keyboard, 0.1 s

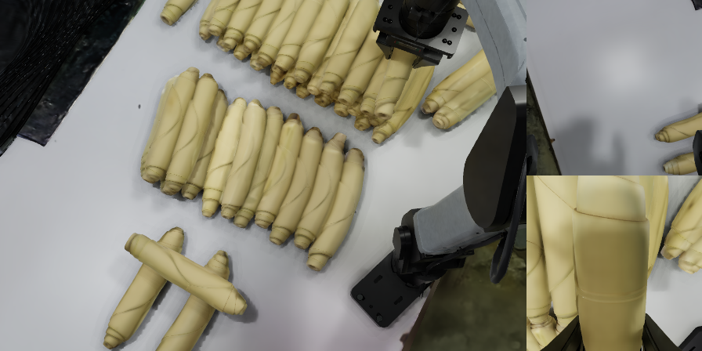R 192 658 380, 0 100 2, 92 1 -39, 35. L -343 500 -17, -29 89 34, 73 -2 68, 98. Camera 796, 0 95 30, 100 0 0

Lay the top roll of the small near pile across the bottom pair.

R> a14 s5 q2 x1
